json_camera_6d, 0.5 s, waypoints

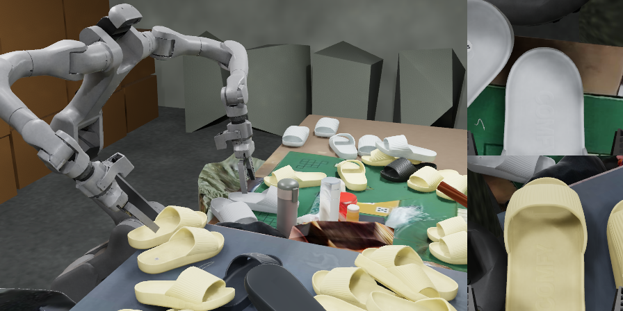R -254 182 1549, 49 58 65, 64 26 -72, 119. L 55 105 2029, 17 94 30, 25 -33 91, 119. Camera 879, 0 -94 -34
{"right": {"position": [-0.254, 0.182, 1.549], "rotation": [0.589, -0.769, 0.246, 0.643, 0.262, -0.720], "gripper": 0.119}, "left": {"position": [0.055, 0.105, 2.029], "rotation": [-0.954, 0.076, 0.289, 0.249, -0.335, 0.909], "gripper": 0.119}}

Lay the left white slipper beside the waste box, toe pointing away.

{"right": {"position": [-0.254, 0.182, 1.549], "rotation": [0.590, -0.769, 0.246, 0.642, 0.262, -0.720], "gripper": 0.119}, "left": {"position": [0.067, 0.166, 2.048], "rotation": [-0.955, 0.077, 0.286, 0.246, -0.333, 0.910], "gripper": 0.119}}
